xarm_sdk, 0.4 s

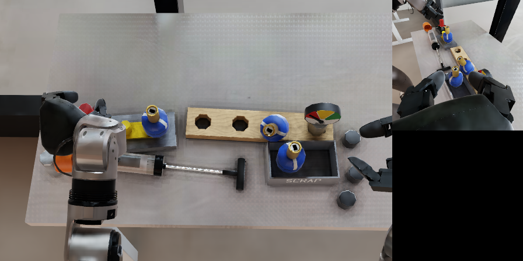R 269 -219 185, 39 82 -42, 90 -43 0, 38, tips -13 59 129, -14 105 127, -47 42 59. L 377 213 116, 71 -19 -68, 28 96 2, 34, tips 8 63 125, 9 105 132, 45 42 56. Camera 8 -4 865, 39 4 -92, 2 -100 -3
right.set_servo_cartesian([269.4, -218.8, 185.3, 180.0, -65.0, 64.7])
right.set_gripper_position(338)
right.move_thumb(-12.7, 59.0, 129.5)
right.move_index(-13.6, 105.3, 126.6)
right.move_middle(-47.4, 42.1, 59.3)
left.set_servo_cartesian([376.6, 213.3, 115.9, 178.3, 47.1, 162.6])
left.set_gripper_position(304)
left.move_thumb(7.6, 62.8, 124.8)
left.move_index(8.8, 104.7, 131.9)
left.move_middle(45.1, 41.9, 55.6)

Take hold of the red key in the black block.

right.set_servo_cartesian([269.5, -218.8, 185.2, 179.9, -64.9, 64.8])
right.set_gripper_position(377)
right.move_thumb(-12.7, 59.3, 129.5)
right.move_index(-13.5, 104.7, 126.5)
left.set_servo_cartesian([377.4, 215.2, 105.5, 180.8, 49.7, 168.2])
left.set_gripper_position(370)
